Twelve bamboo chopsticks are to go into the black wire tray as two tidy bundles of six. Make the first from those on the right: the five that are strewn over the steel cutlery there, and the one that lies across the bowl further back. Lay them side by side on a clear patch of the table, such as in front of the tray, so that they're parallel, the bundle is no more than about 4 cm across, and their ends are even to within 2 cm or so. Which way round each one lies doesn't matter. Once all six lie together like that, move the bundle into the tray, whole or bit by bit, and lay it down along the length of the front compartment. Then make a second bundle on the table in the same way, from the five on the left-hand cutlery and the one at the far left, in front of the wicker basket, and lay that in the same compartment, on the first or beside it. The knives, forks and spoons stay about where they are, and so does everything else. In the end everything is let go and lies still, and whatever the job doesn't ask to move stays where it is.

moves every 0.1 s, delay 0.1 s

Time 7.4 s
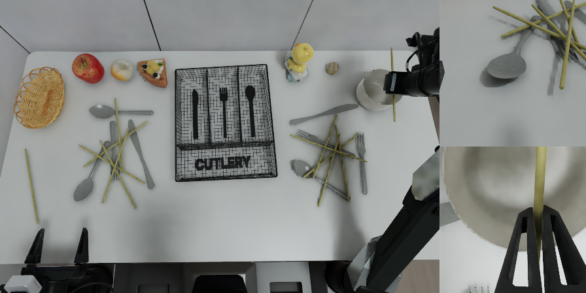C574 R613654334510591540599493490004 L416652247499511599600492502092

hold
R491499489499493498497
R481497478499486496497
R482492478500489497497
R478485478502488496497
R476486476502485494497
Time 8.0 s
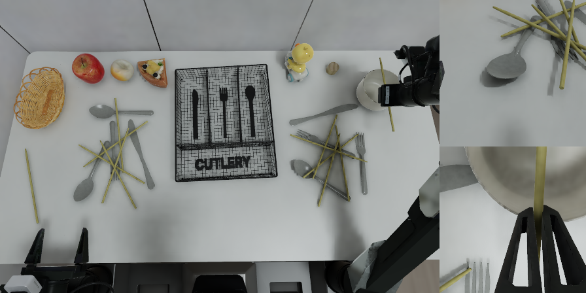C574 R608654328508591540599488506004 L416652247499511599600492502092

R479490479501489496497
R478489480502488496497
R475490478502484495498
R479493480501488497497
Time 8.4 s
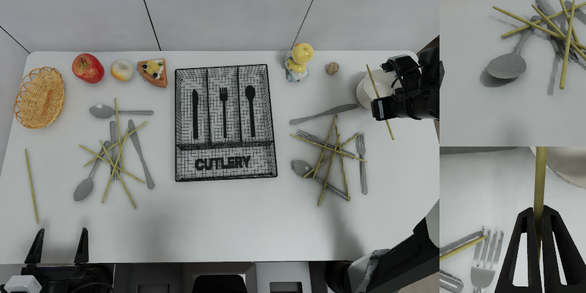C574 R600654319506591540595483525004 L416652247499511599600492502092

R478492481502488497497
R475493478503485495498
R478495481502488496497
R477493481503487497498
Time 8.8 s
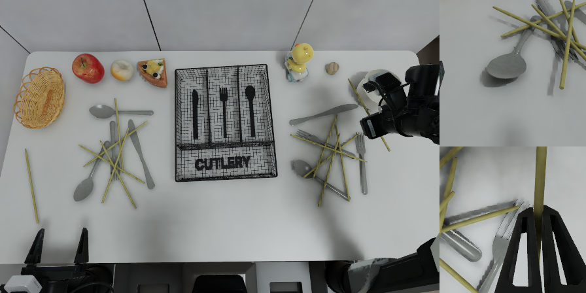C574 R592653311503591542589479540004 L416652247499511599600492502092

R474494479503484496498
R478496482501488497497
R476495482503488497497
R473497480504484496498
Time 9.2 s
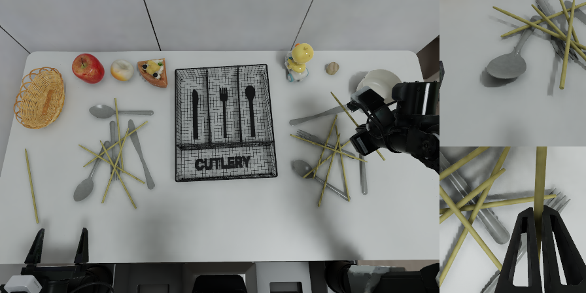C574 R585652305500589545580473553004 L416652247499511599600492502092

R478499481502487497497
R477496482503487497497
R473498481504484496498
R477499483503488497497
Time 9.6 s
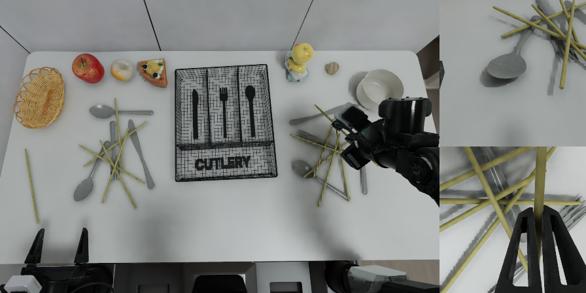C574 R576653297495588547567468567004 L416652247499511599600492502092

R476499483503487498497
R472499481504484497498
R477500483503487498497
R476501483504487498498
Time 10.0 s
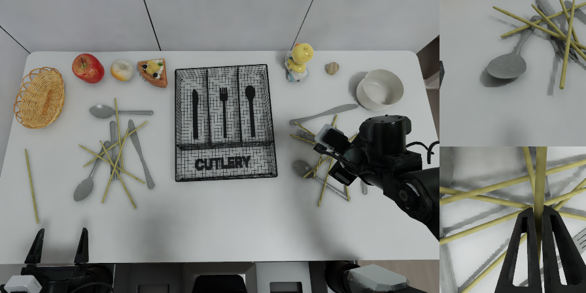C574 R567654291490587548553464576004 L416652247499511599600492502092

R472502481504484498498
R477502483503487498497
R476502484504487498498
R472504482505484498498
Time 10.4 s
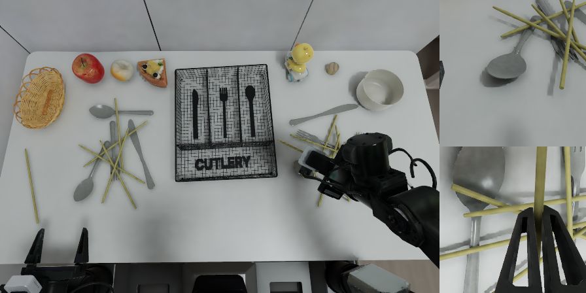C574 R560655285485585551540458582004 L416652247499511599600492502092

R476504483503486499497
R476505483503486499497
R472507482504484498497
R477507484503487499498
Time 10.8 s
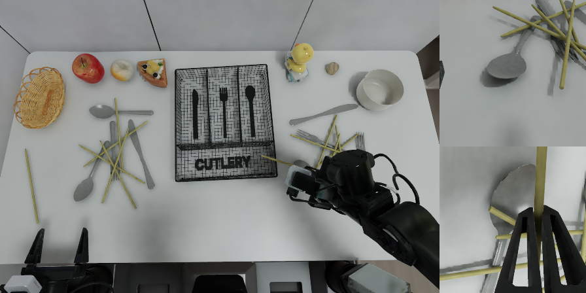C574 R550657279477583551523454586004 L416652247499511599600492502092

R476509484503486499497
R472512483505484499497
R476512484503487499497
R478516484503488499497
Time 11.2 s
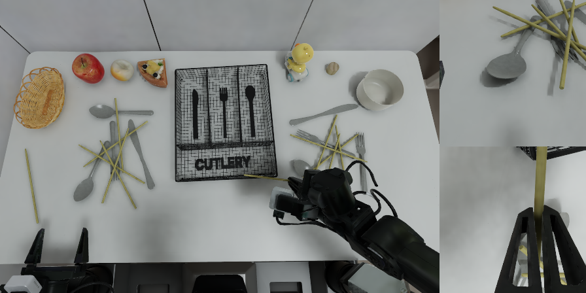C574 R541661273468581550508450586004 L416652247499511599600492502092

R476521485504487499498
R480521485502489499497
R487525489502494498497
R490529493503498498498
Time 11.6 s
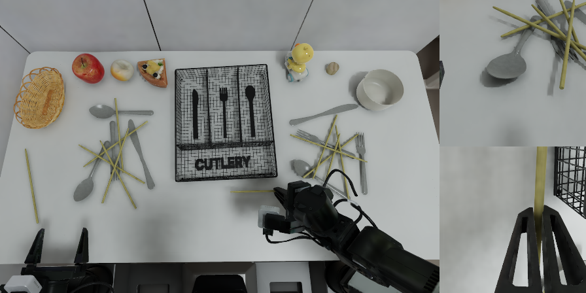C574 R534666269461576552499443582004 L416652247499511599600492502092

R494525493
R497518494499499498498
R499508498499500499514
R500505499499499499512
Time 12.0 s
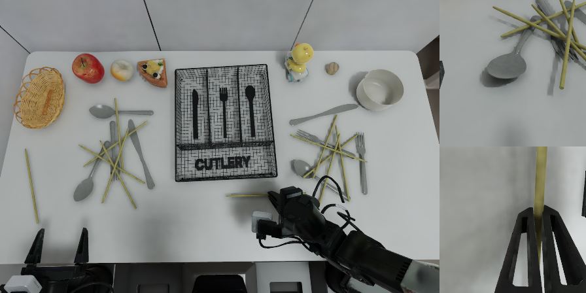C574 R533672268462576553498442582006 L416652247499511599600492502092

R500497499499499499508
R500490499
R499477501496500500500
R498467502493500501500
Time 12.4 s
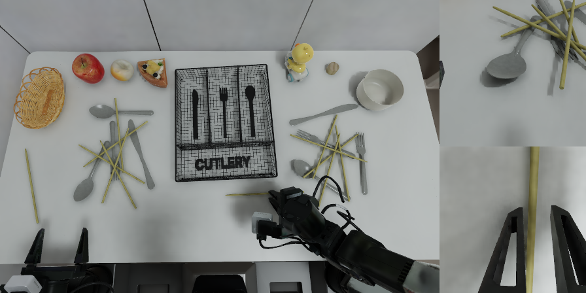C574 R534671266464580549495446584014 L416652247499511599600492502092

R498461504493501502500
R499461504492501502500
R499475503495501501500
R500488504
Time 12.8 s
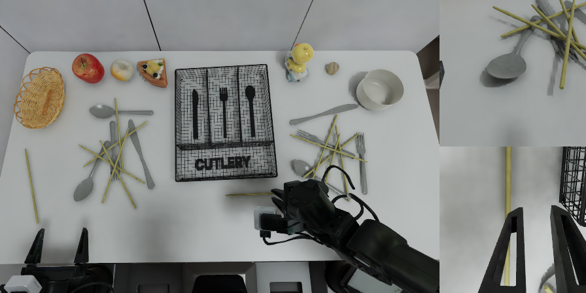C574 R532658267462583541496455589014 L416652247499511599600492502092

hold
hold
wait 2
R501501502
R504501508498503498500
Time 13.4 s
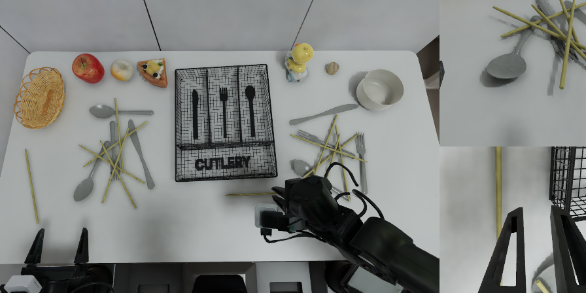C574 R533658267463584540496455589014 L416652247499511599600492502092

R509502515496505495500
R514503522494507492500
R521506527491510490500
R527507532489512489500
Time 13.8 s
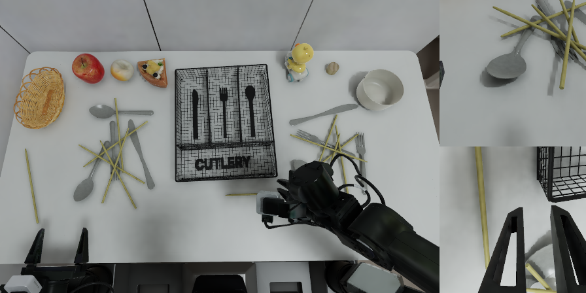C574 R538657274474589538501461592014 L416652247499511599600492502092

R533509534486513488500
R539511534484515489500
R544512531482516490500
R549513528481516490500
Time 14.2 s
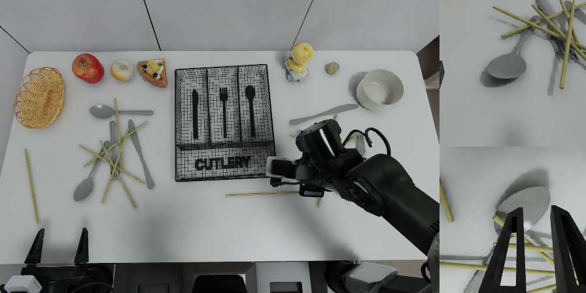C574 R552658285493597524513477597014 L416652247499511599600492502092

R551513524480516492500
R551513518480515494500
R550513513481515495500
R547512508482514497500
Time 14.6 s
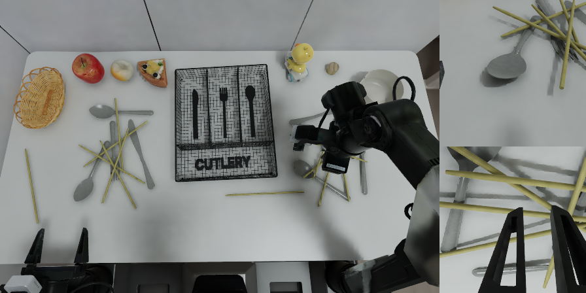C574 R570660292505600501530498595014 L416652247499511599600492502092

R542511505484512499500
R535510502487510500500
R526509501490507500500
R515507500493504500500
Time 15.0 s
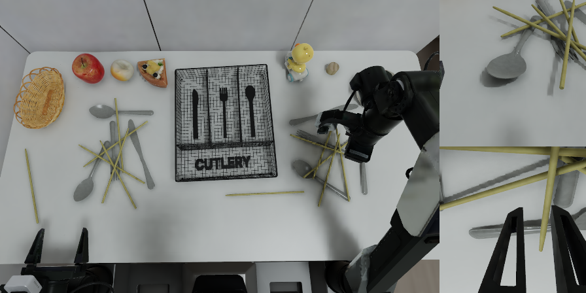C574 R583662293505599484542512590014 L416652247499511599600492502092

R507505501496502500500
R502503501
hold
hold
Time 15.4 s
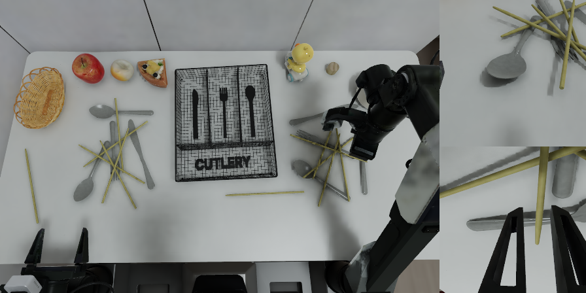C574 R585663293505598481544515589014 L416652247499511599600492502092

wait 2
R500508500497500500500
R500515499495500500500
R500518499495500500500
R499517499496500500500
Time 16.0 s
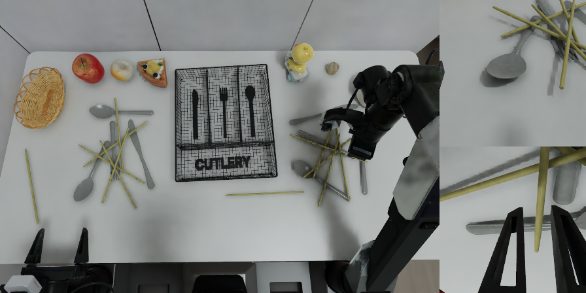C574 R585666293505597477544519588014 L416652247499511599600492502092

R499512500
R499509500
R500505500500500500486
R500503499500500500486
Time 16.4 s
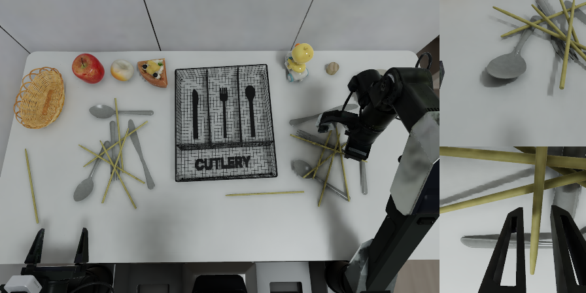C574 R585670293505597475544520588005 L416652247499511599600492502092

hold
hold
hold
hold
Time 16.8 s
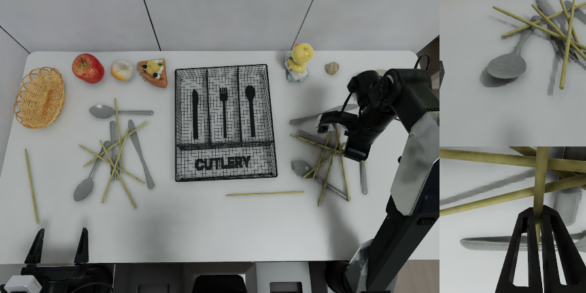C574 R585670293505597475544520588003 L416652247499511599600492502092

R499493500
R499486500501500500498
R500475501507500500498
R500468501511500500498
R500474501509500500498
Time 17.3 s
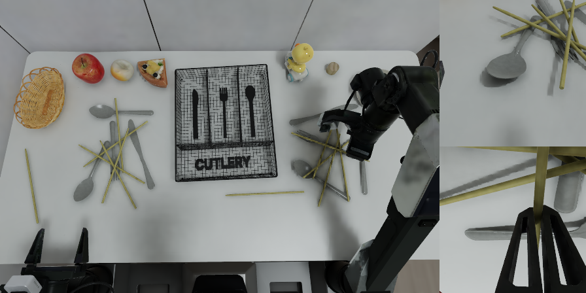C574 R585664293505598479544516588003 L416652247499511599600492502092

R500485501506500500498
R500495500
R500498499
hold
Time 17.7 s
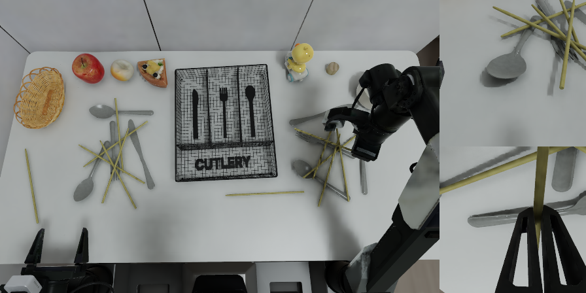C574 R585661293505599484544513589003 L416652247499511599600492502092

hold
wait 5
R490497489503496499498
R481494478506491499498
R475489471508488499498
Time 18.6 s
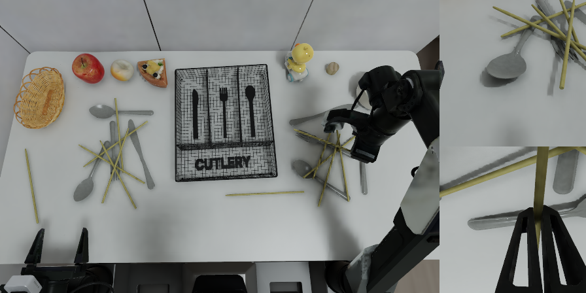C574 R582661290506599486540510591003 L416652247499511599600492502092

R472487471511488499498
R470489473512488500498
R470491474511488500498
R469494477510488500498
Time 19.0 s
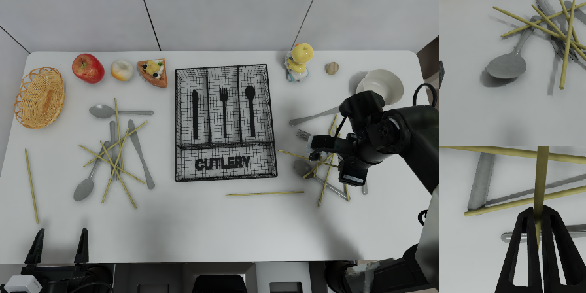C574 R573659280507600499527499596003 L416652247499511599600492502092

R466497478510487500498
R466499480510487501498
R465504481510487501498
R465507483510488501498
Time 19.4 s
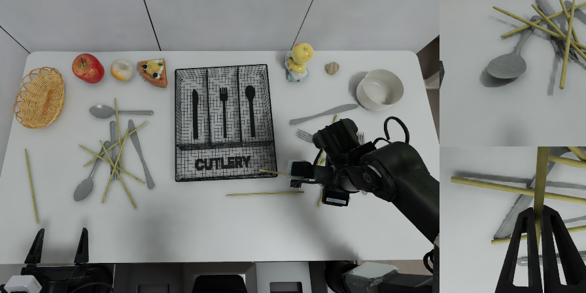C574 R561660273506599513513486598003 L416652247499511599600492502092

R465509484509488501498
R467515486508488501498
R468521488508488501498
R478518490505491500498
